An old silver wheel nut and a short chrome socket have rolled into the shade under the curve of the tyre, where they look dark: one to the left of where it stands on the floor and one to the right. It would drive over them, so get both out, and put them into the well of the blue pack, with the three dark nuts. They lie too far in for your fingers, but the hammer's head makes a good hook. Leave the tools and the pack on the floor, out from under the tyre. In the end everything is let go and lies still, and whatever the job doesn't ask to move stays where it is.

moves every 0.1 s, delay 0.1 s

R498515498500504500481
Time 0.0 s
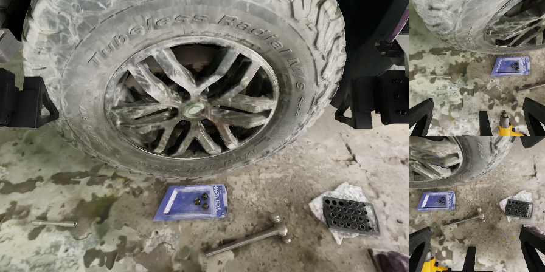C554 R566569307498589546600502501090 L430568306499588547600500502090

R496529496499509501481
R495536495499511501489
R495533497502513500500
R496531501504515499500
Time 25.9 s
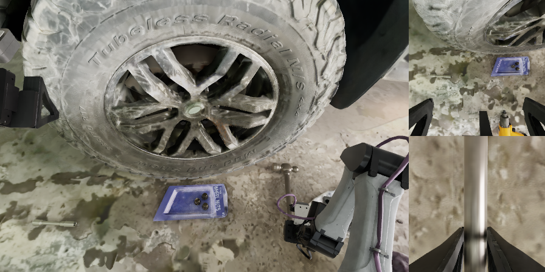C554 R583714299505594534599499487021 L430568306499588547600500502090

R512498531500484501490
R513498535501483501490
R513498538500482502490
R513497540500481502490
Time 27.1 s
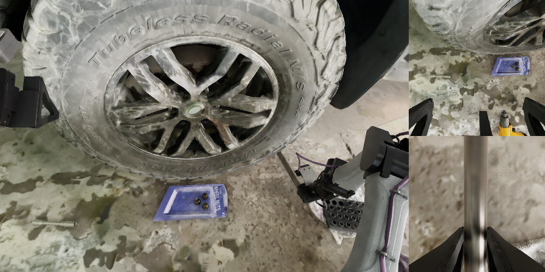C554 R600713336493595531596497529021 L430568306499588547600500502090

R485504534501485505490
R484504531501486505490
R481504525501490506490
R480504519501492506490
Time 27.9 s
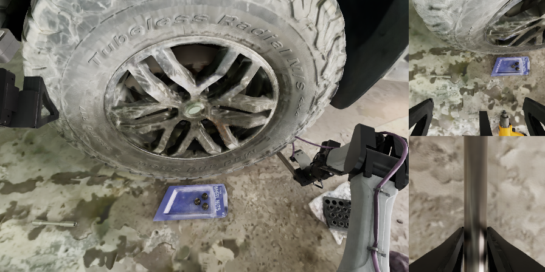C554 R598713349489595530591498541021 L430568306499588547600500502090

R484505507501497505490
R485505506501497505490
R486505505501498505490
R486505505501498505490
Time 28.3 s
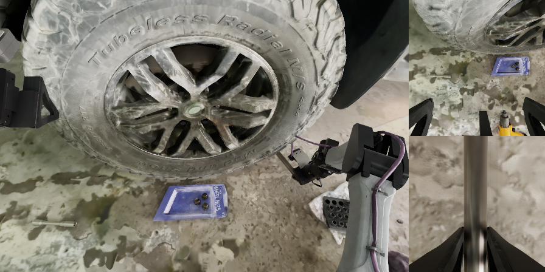C554 R598713350489595529591498541021 L430568306499588547600500502090

R486506505502498505490
R486506505502497504490
R488505504501493504490
R492503503501489503490
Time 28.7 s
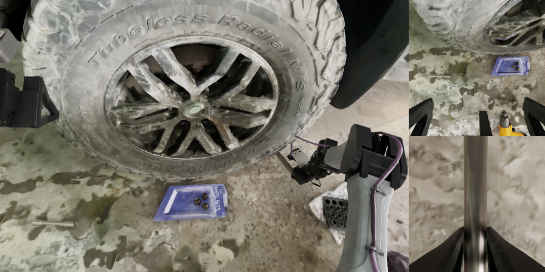C554 R597714351487594530591499542021 L430568306499588547600500502090

R495501501500485503490
R496500498499483503490
R497500497499481503490
R497501497499480503490
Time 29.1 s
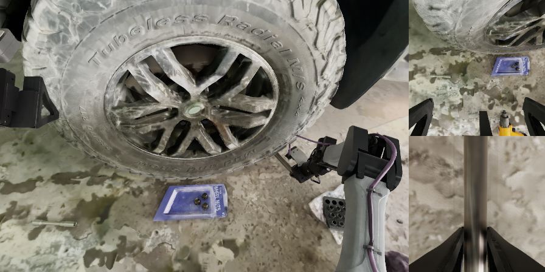C554 R597714354484594529585498553021 L430568306499588547600500502090

R496501495499484504490
R495501492499489504490
R494500490498493504490
R495500491498496504490
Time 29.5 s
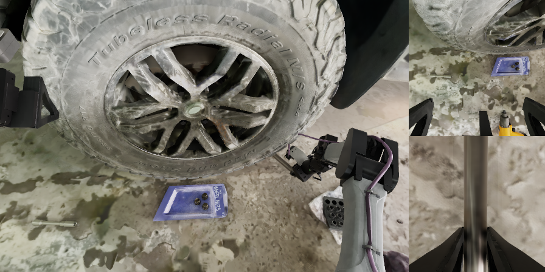C554 R597714355481594527579498562021 L430568306499588547600500502090

R496500492498497504490
R497500492499497503490
R498500494499498503490
R498500495499499503490
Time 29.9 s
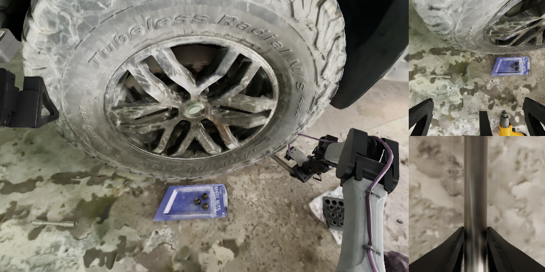C554 R597714354479594526577499564021 L430568306499588547600500502090

R497500496
R497500498
R497500499
hold
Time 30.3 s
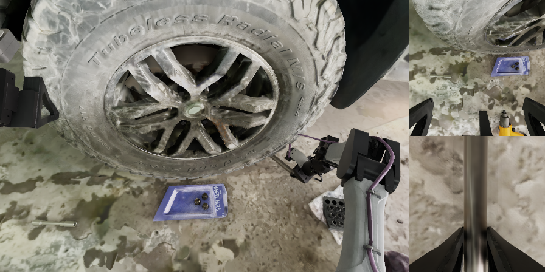C554 R596714353478594526577500564021 L430568306499588547600500502090

hold
hold
R501499495502500500490
R502499489503500500490
R503498483504500499490
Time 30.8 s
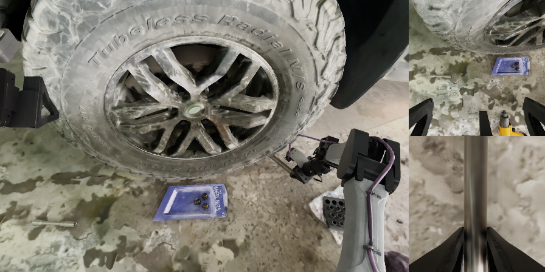C554 R596716352477593528577500564021 L430568306499588547600500502090

R505492481503499497490
R505488473502500496490
R505486469502500494490
R505486478503500494490
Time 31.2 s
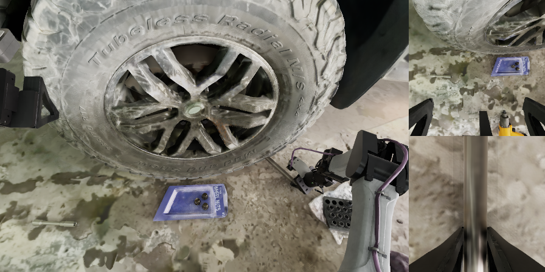C554 R595717341476592530579501561021 L430568306499588547600500502090

R506487477502499494490
R506488476503500494490
R506487478502500494490
R506487474502500494490
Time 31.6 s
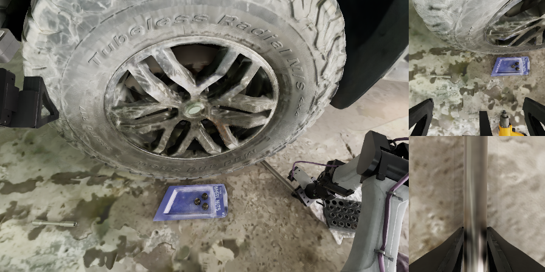C554 R593716329476592530580502560021 L430568306499588547600500502090

R508488473502500494490
R510487477503501493490
R511487476503501493490
R512487475503502492490
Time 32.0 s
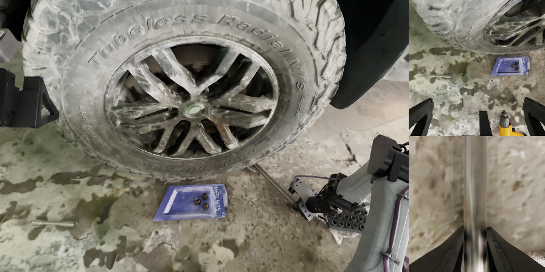C554 R590716317475593529581503559021 L430568306499588547600500502090

R513487481503502492490
R514488479504501492490
R514489477504501491490
R513489480503501492490
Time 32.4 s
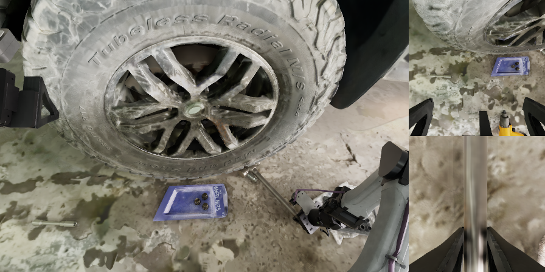C554 R589716306476593529582503557021 L430568306499588547600500502090

R513489478503501492490
R512489474503501492490
R512490478503501492490
R510491475503501494490
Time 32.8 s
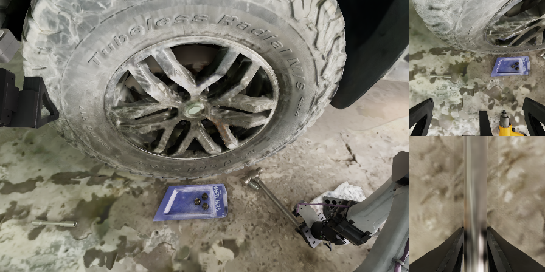C554 R589715295478593530584503554021 L430568306499588547600500502090

R509493478503500494490
R507494479502500495490
R505497480502499497490
R504499483503498497490
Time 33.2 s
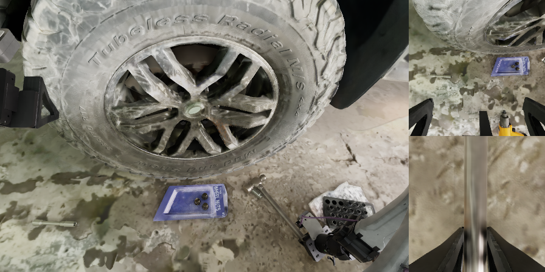C554 R590714288479593530585502552021 L430568306499588547600500502090

R502500484503498498490
R499500488502498499490
R497501489
R497501490502498499490
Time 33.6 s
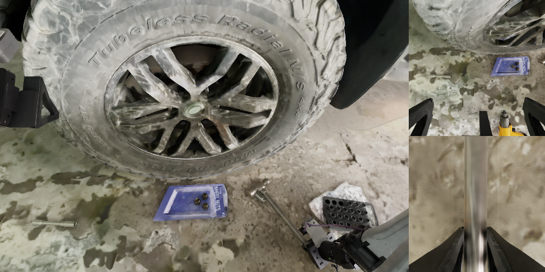C554 R591715284480593532586501551021 L430568306499588547600500502090

R497502489
R496502488501499500490
R496502488
R496501489500499500490
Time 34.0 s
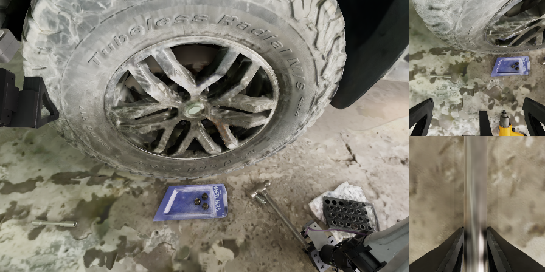C554 R592716282479592533586501551021 L430568306499588547600500502090

R497501491
R497500493
R496500495
R496500495
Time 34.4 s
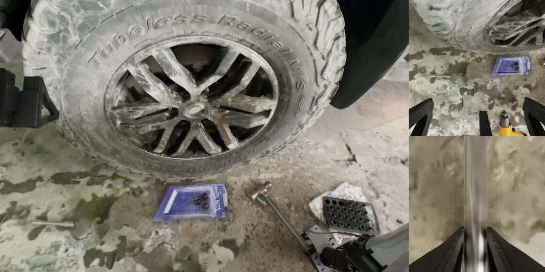C554 R592716281479592534586501550021 L430568306499588547600500502090

R496500495
R496499495
R496499495
R496500496
R496500496
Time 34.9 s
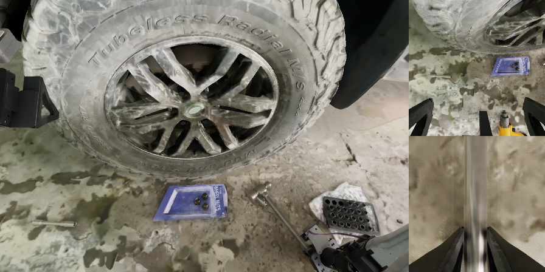C554 R592716280480592534586500551021 L430568306499588547600500502090

R497500497
R497500497
R497500498
R498501498
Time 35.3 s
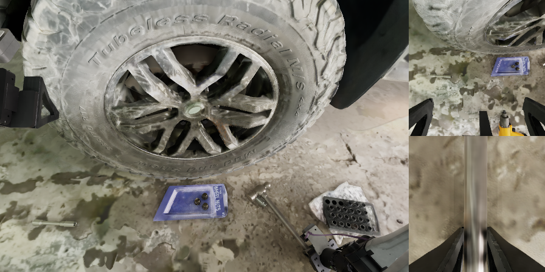C554 R591716280480592534586500551021 L430568306499588547600500502090

hold
hold
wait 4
R505487506499502501540
R511473513498503502540
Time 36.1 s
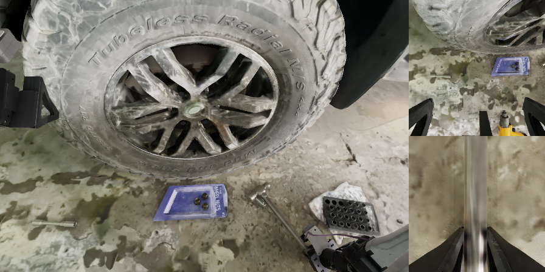C554 R590715280479591535586501551030 L430568306499588547600500502090

R515469524498509499540
R522472534498515494522
R508485536496514494516
R492495532493512496506
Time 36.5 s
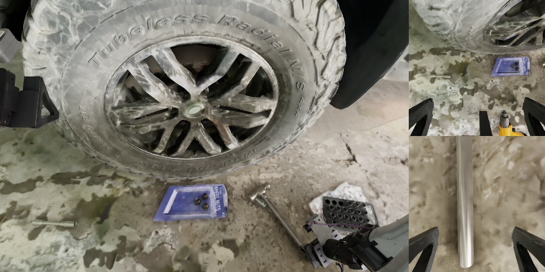C554 R590706289478590537588501548080 L430568306499588547600500502090

R487500531492510496500
R490501533491509494500
R493501534492509493500
R496500536492509492500
